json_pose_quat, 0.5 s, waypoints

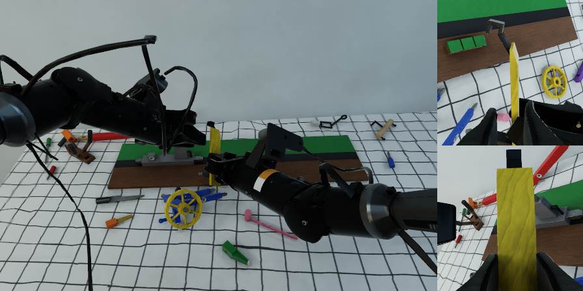R 350 48 161, 73 61 -31, 31 -69 -65, 24. L 364 87 206, 32 -66 -68, -32 -75 58, 16. Camera -9 26 550, 72 3 -70, 0 -100 -5
{"right": {"position": [0.350, 0.048, 0.161], "rotation": [0.391, -0.809, 0.023, -0.438], "gripper": 0.024}, "left": {"position": [0.364, 0.087, 0.206], "rotation": [0.340, 0.911, -0.095, 0.211], "gripper": 0.016}}

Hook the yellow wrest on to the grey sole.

{"right": {"position": [0.429, -0.057, 0.168], "rotation": [0.333, -0.789, 0.139, -0.496], "gripper": 0.013}, "left": {"position": [0.427, 0.142, 0.121], "rotation": [0.090, 0.975, -0.012, 0.202], "gripper": 0.038}}
